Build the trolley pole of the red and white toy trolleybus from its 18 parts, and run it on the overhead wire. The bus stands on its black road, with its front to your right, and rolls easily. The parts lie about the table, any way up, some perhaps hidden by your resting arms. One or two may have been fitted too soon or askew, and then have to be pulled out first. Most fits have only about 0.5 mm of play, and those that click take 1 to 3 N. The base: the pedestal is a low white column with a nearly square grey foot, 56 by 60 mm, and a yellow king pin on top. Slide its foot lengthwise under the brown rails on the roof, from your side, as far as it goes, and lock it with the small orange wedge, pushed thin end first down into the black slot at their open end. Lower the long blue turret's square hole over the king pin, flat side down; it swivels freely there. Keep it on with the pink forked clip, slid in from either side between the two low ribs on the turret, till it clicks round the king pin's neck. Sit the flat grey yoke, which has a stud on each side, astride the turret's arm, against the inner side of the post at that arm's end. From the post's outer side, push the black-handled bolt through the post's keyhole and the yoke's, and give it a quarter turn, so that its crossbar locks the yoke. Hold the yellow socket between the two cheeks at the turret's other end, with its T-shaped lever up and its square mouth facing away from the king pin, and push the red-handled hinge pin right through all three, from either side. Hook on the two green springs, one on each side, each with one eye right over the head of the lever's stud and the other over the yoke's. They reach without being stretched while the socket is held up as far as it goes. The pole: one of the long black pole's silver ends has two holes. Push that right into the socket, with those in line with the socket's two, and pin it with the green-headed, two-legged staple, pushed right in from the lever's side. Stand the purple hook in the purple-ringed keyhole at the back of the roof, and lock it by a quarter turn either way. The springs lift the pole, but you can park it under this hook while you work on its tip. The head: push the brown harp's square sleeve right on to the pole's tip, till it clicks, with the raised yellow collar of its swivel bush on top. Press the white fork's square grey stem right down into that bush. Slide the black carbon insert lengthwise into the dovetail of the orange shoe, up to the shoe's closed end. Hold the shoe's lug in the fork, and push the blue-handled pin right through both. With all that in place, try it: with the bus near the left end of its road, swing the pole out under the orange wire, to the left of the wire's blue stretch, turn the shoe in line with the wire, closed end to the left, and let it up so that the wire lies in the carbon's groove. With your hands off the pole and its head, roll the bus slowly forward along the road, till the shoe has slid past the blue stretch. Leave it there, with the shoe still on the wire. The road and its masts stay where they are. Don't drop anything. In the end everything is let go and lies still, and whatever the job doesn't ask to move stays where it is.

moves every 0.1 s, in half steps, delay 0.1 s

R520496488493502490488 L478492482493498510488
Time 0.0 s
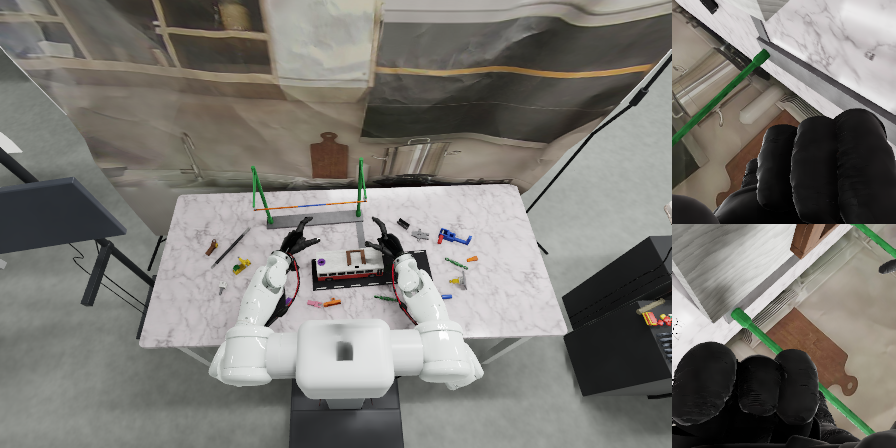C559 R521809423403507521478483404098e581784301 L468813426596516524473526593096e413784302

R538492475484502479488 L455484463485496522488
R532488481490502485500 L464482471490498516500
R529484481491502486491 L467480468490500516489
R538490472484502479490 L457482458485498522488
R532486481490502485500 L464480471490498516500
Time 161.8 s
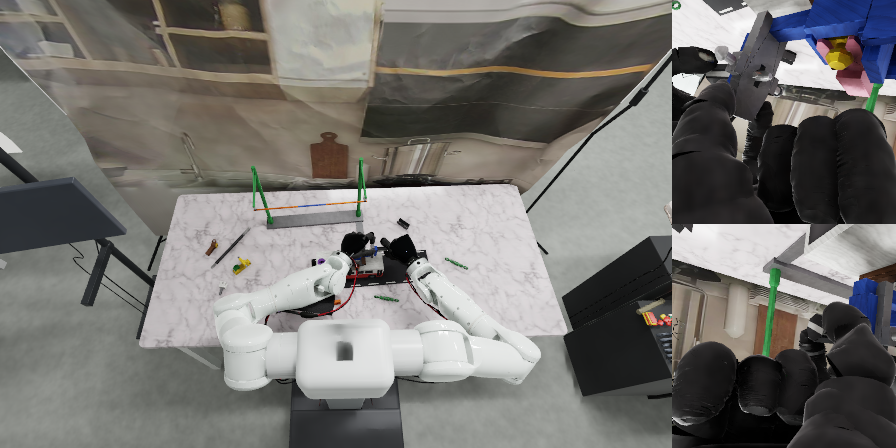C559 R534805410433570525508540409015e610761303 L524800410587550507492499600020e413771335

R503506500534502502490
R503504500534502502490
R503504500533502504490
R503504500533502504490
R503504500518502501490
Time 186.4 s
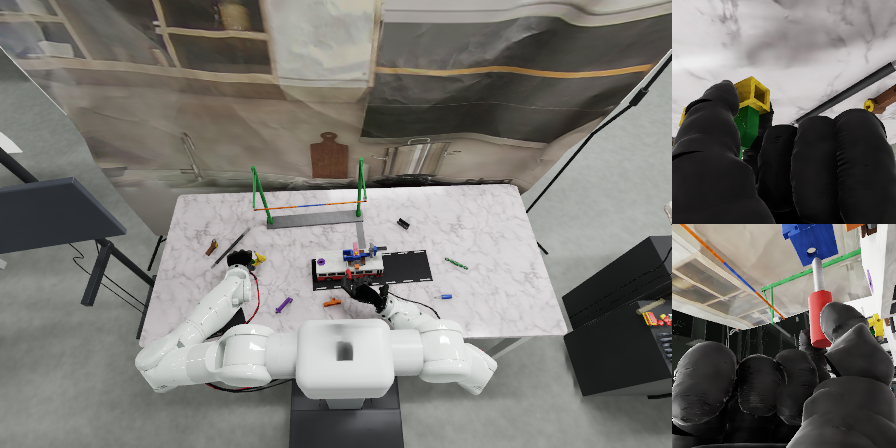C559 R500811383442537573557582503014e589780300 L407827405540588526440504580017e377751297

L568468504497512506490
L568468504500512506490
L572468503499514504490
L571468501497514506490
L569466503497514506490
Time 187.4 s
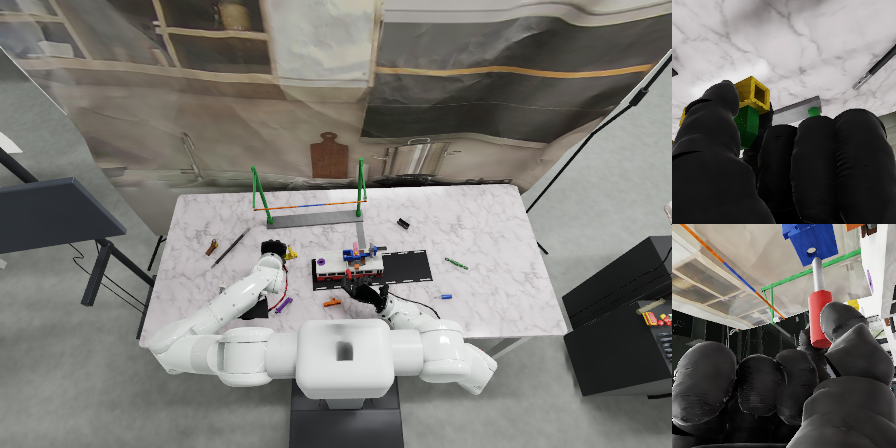C559 R500811383442537573557582503014e589780300 L440812405533594512458503591017e382755309

L569466503499514504490
L572466503497514506490
L569466503497514506490
L572466503499514504490
L571466501497514506490
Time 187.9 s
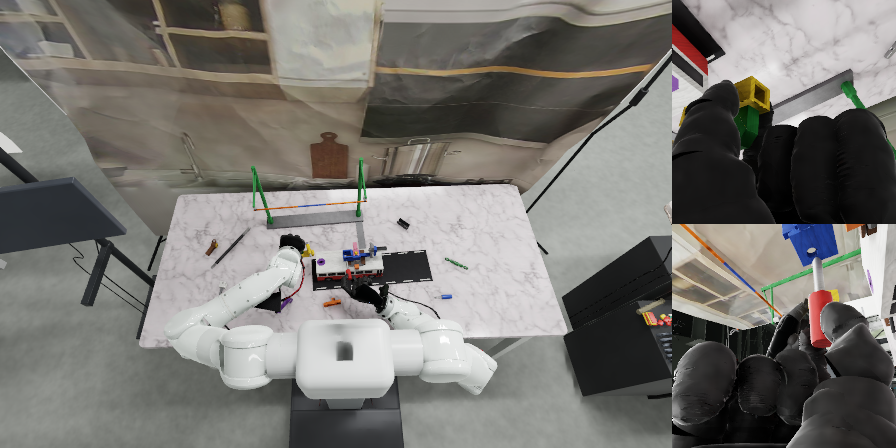C559 R500811383442537573557582503014e589780300 L456805405528596505468504595017e388759320

L571466501497514506490
L569466503499514504490
L567468503499514504490
L558472503499512507490
L540480505499508504490
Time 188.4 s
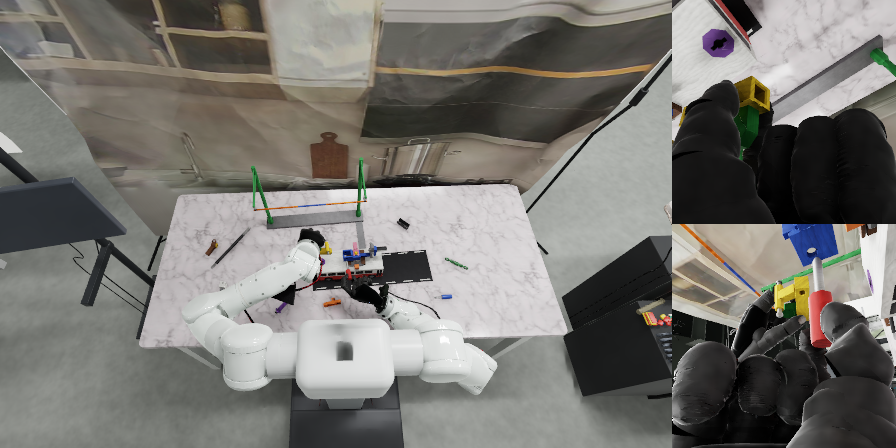C559 R500811383442537573557582503014e589780300 L473797405524597499480506598017e397761331

L533488504500506503490
L531494502500504503490
L533496501497506503490
L524496501
L514498503
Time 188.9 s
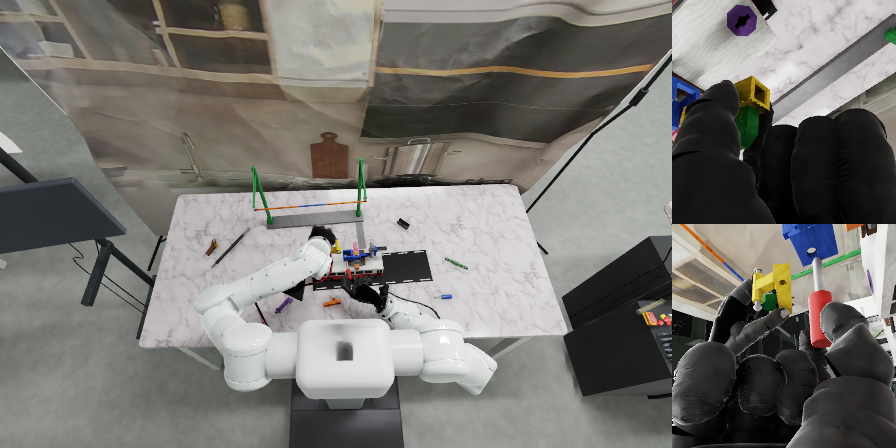C559 R500811383442537573557582503014e589780300 L481795405521598497484507599017e403761338

L509504503
L506510503
L507514501
L506516500
L506516500500502500490
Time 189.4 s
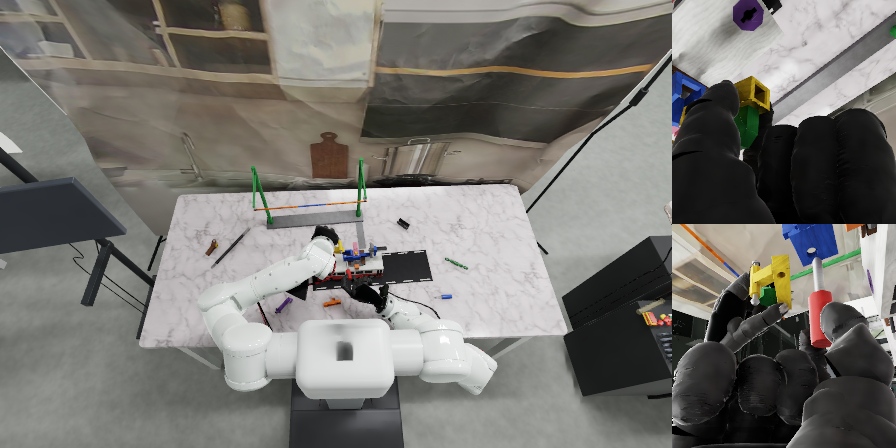C559 R500811383442537573557582503014e589780300 L484796406521598497485506599017e405762339

L504510501
L501506499
hold
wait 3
R501500501503500503490 L503508500500498503490
R500500503504502507490 L506514500
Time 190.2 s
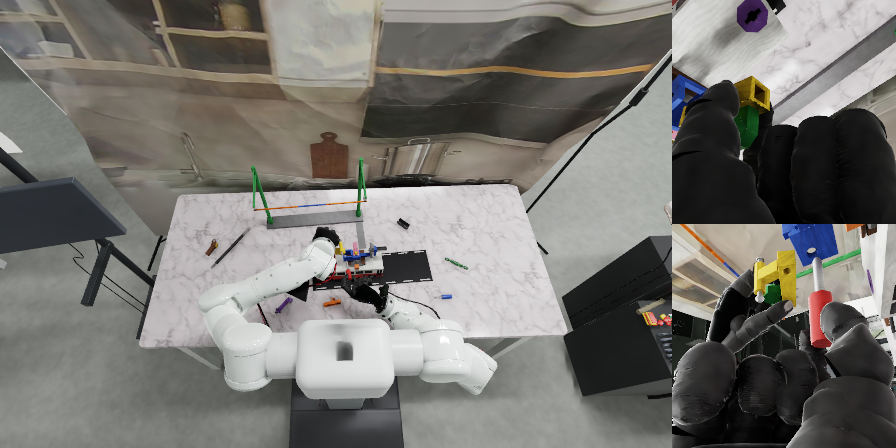C559 R500811383442536573556582504014e589781300 L484798406521598497485506599017e405763339

R502502507504504507490 L510516498
R502500504507504507490 L508516500
R502500504504502504490 L508516500
L507516501
Re487508488 L507514501
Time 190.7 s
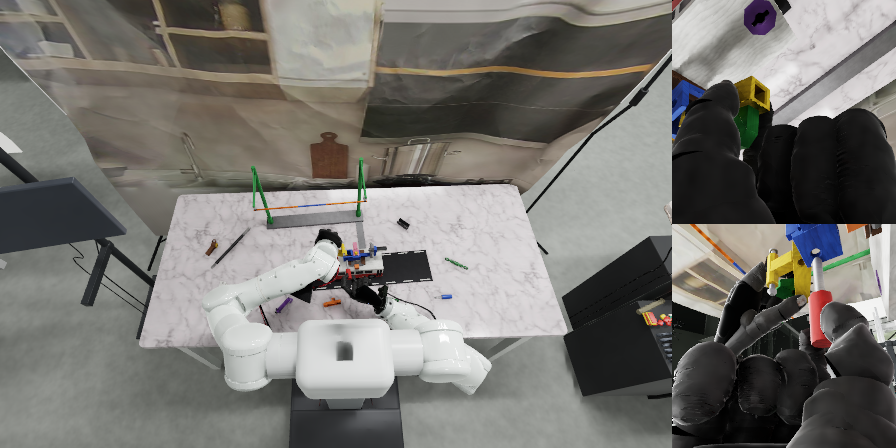C559 R500811384442531575553585506014e585782300 L486802406520598497485506599017e407764339

Re484508485 L507514501
R504502501 L508512500
L506510500
L506510500
L507510501
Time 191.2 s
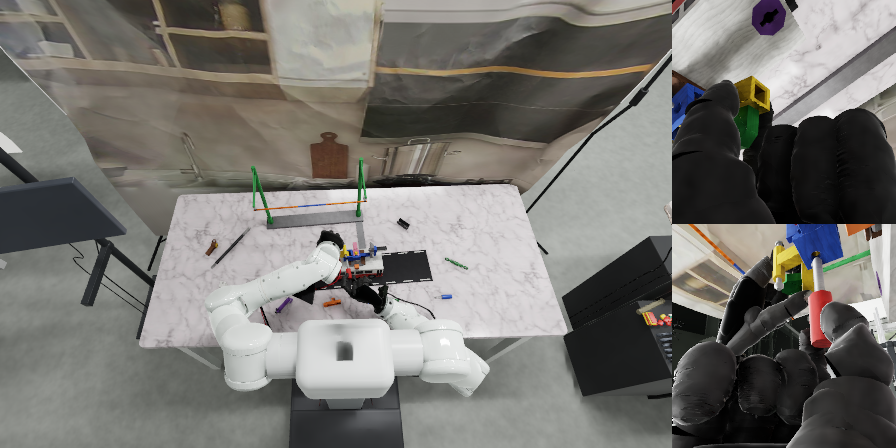C559 R500811384442531575552585506014e584783299 L488805406520598497485506599017e409765339

L506506500
Re490504490
Re491504492
hold
hold
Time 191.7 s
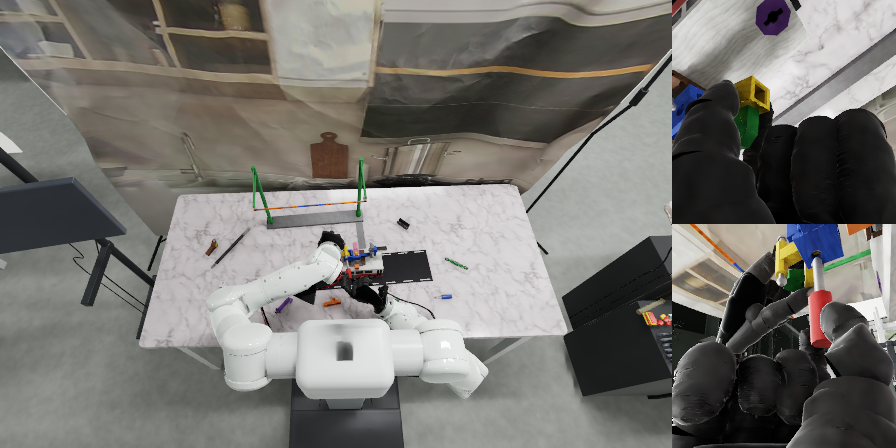C559 R500811384442531575552585506014e583784298 L488806406520598497485506599017e409766339

hold
R501502501504498498490
R500502503507496496490
R499500510506498497490
R499498513
R499498513
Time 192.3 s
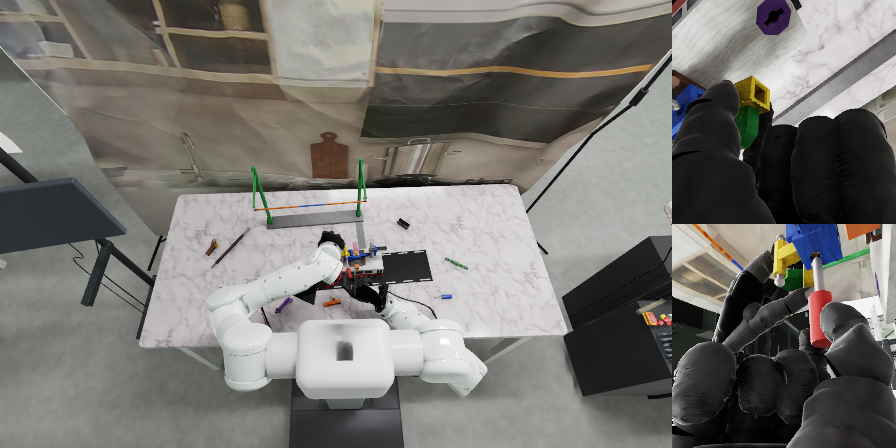C559 R500812385441530575554584509014e582784299 L488806406520598497484506599017e409766339

R497498511
R497500511
R497500511
R499500507e490504499
Re491504495
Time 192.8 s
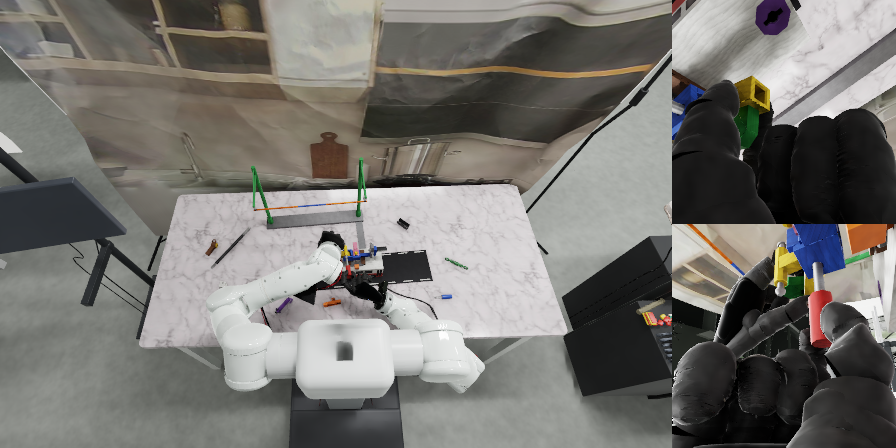C559 R500812388441530575554584509014e581784301 L488806406520598497484506599017e409766339

hold
hold
hold
R499498504500502500490
R497498506497506500490
R497498511497506503490
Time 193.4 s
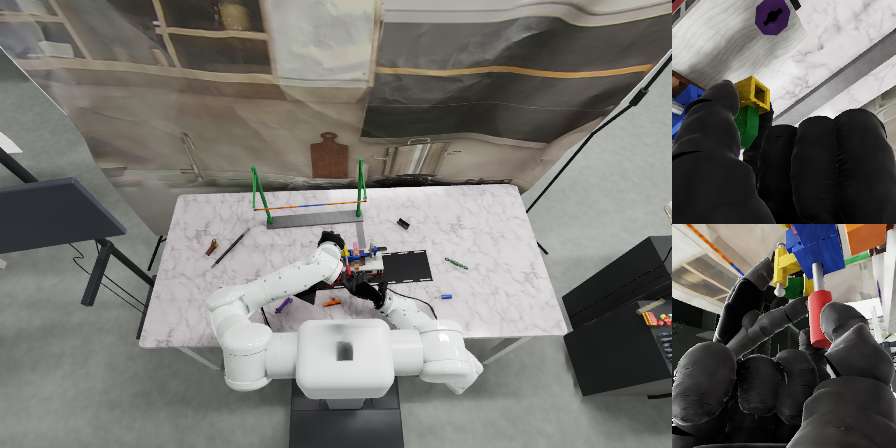C559 R500812388442530576554584508014e580785300 L488806406520598497484506599017e409766339

R497498514
R499498516
R499498516
R499498513
R499498513
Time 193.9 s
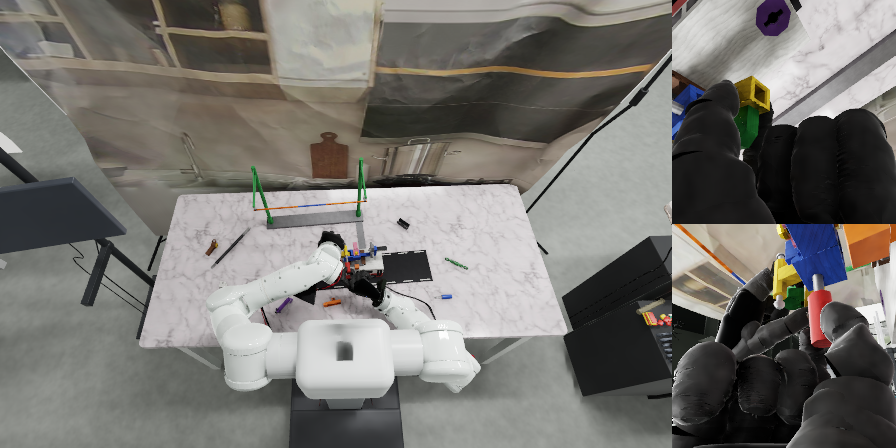C559 R499812391443530576553584507014e578785301 L488806406520598497484506599017e409766339

R499498516
R500498514
R500498511
R500496511
R502496510
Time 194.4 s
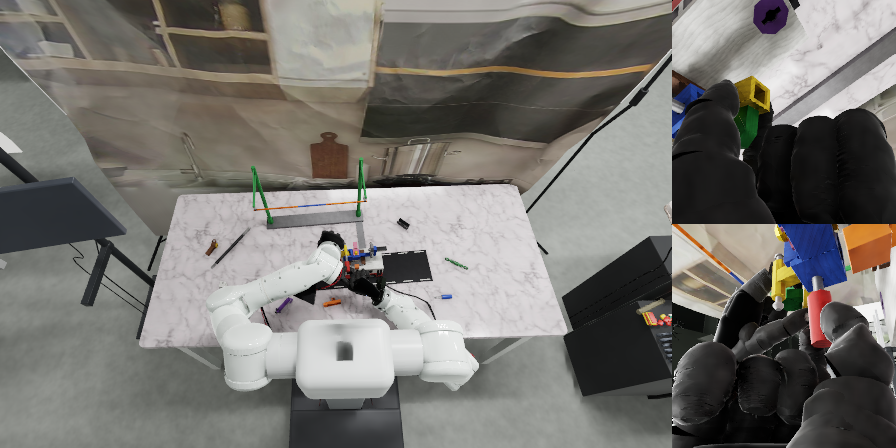C559 R499812392442530576553584508014e578786303 L488805406520598498484505599017e409766339

R502496510
R502496510
R502496510
R503496511
R503496511
R502496510
R502496510 L501502499
R503496511 L501502499
R503496511 L501502496
R502496510 L501502496
R505496513 L501502496
R506494514499504501490 L501502496
R506494514 L501502496
R505494513 L501502496
R505494513 L501502496
R505494513 L501502496
R506494514 L501502496
R505494513 L501502496
R505494513 L501502496
R506494514 L501502496
R505494513 L501504496
R505494513 L501504496
R505494513 L501502496
R506494511 L501504496
R506494511 L501504496
R507494513 L501504496
R509494514 L501504496
R509494514 L501504496
R509494514 L501504496
R509494514 L501504496
R509494514 L501504496
R509494514 L501504496
R509494514 L501504496
R509494514 L501504496
R509494514 L501504496
R509494514 L501504496
R509494514 L501504496
R509494514 L501504496
R509494514 L501504496
R509494514 L501504496
R509492514 L501504496
R512492514500506500490 L501504496
R512492514 L501504496
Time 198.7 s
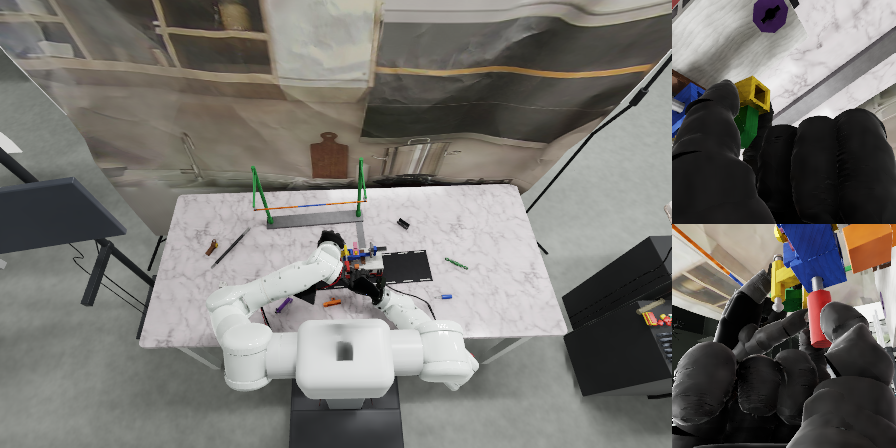C559 R499812392443531576553584506014e578786303 L488805406520598498484505599017e409766339

R509494511 L500502497
R506496506
R506496506
R504496504
R504496504
R504496504
R502498504
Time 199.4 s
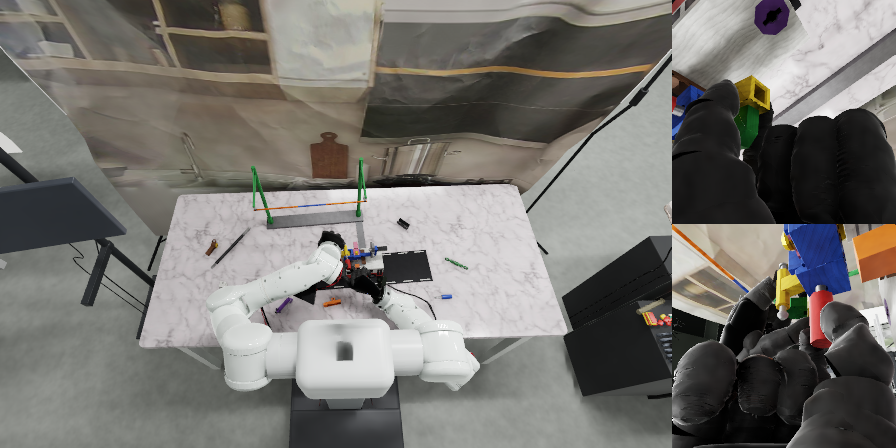C559 R500811394444531577553584505014e578786303 L488806406520598497484506599017e409766339

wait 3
R499500504
R497502509
R495502511
R493504510500498500490
R494504503
R494502500
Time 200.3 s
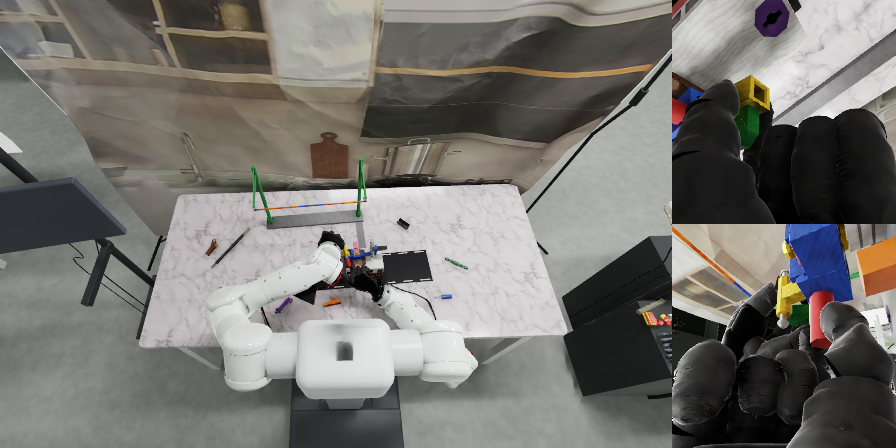C559 R499811395444530577554584506014e577786304 L488806406520598497484506599017e409766339

R494502500
R496502499
R496502499
R496502499
R496502499
R496502499
R496502499
R496502499
R496502499
R496502499
R496502499
R494504500
R492504500
R490506502
R490506502496498502490
R492506500
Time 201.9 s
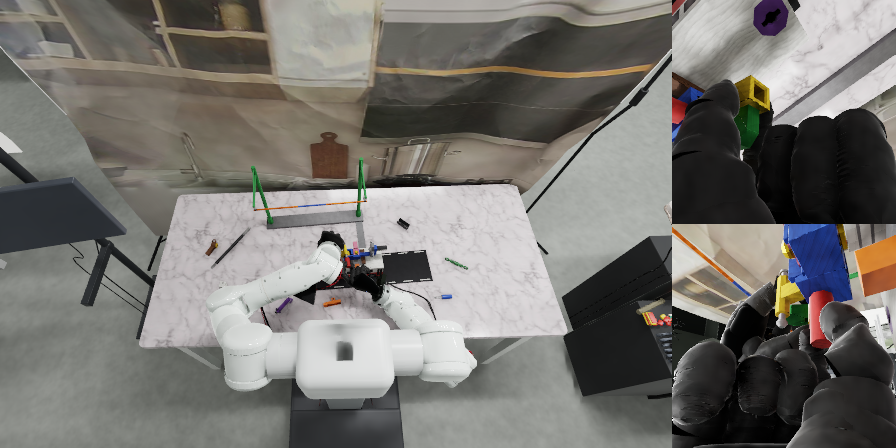C559 R499811396444530577553584507014e577786305 L488806406520598497484506599017e409766339

R493504499
R493504499 L503502497
R493504499 L503502497
R493504499 L503500497
R493504499 L503502497
R493504499 L503502497
R493504499
R493504499
R493504499
R494504497
R494504497
R493504499
R497502500500500500490
R500500500
R500500500500500500519
R499500501500500500519
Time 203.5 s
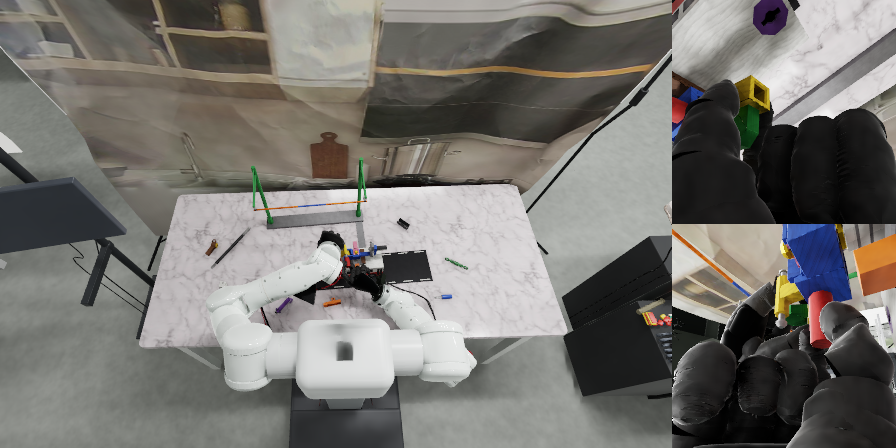C559 R499812396444530577553584506014e577786305 L488806406520598498484506599017e409766339

R499500501500500500511
R493504490
R491506489
R491506489
R493506490
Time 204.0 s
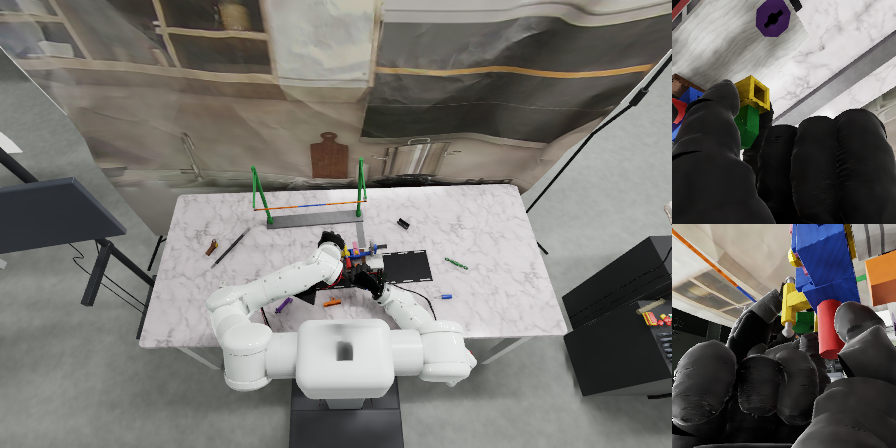C559 R500811397445529578553585506027e577786305 L488806406520598497484506599017e409766339

R496504493
R496504496
R497502497
hold
hold
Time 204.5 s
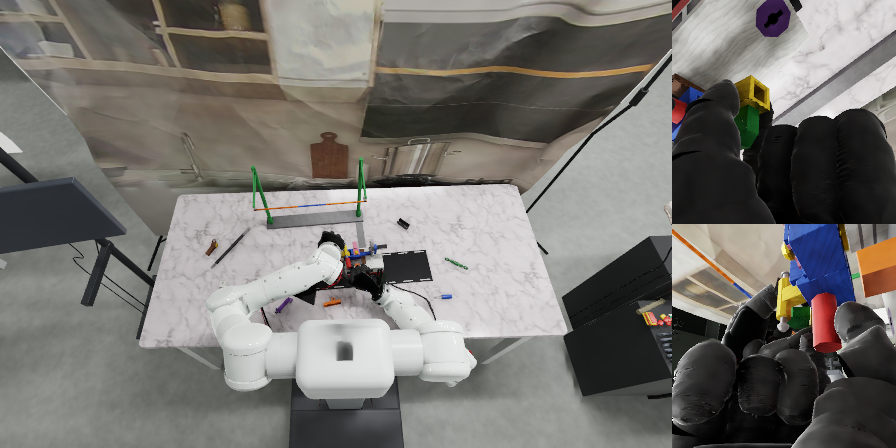C559 R499811396444529577553584506027e576786305 L488806406520598497484506599017e409766338

hold
R484504485
R471506469
R474506467494502500500 L497506500501500484490
R485504472490506502500 L496512499505500469490
R504502479483512503500 L491516497505498463490
R518502481476516505500 L489520497505498463490
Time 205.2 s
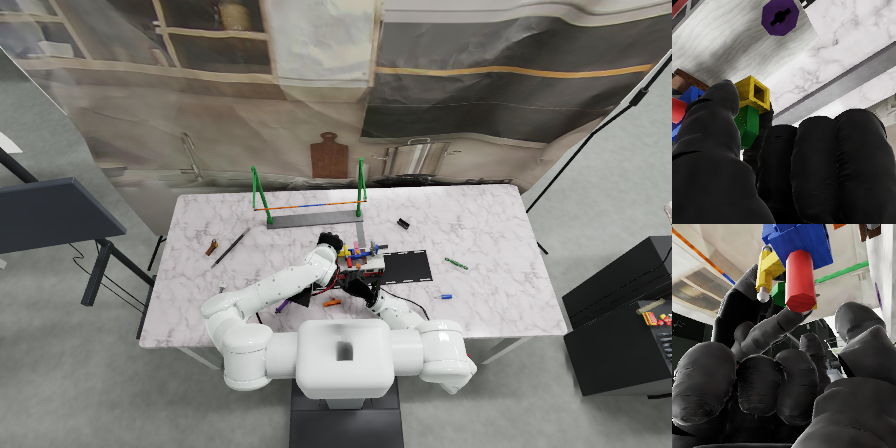C559 R495813390446534577553585500027e576786299 L489807406534594499486506599017e405768332

R528498485473520505500 L490520499505498463490
R532496489473520505500 L490520499505498463490
R534496488472520506505 L491520497505498463490
R535496489472522506505 L491522497502498463490
R532496489470522505500 L493522499502498463490
